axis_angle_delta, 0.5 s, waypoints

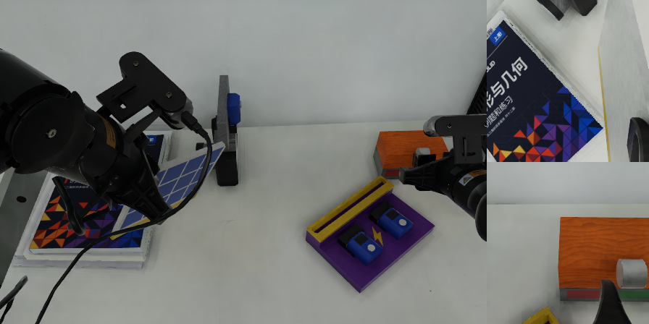R 443 -248 98, 87 0 -50, 0 -100 0, 40. L 305 156 232, 47 -10 -88, -67 -68 -28, 6. Camera 6 29 581, 67 3 -74, 0 -100 -4

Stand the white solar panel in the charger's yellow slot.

right gripper: 4.0
left position: 5.8 -15.6 0.7; rotation: -0.93 0.22 -0.29 36.3; gripper: 0.0
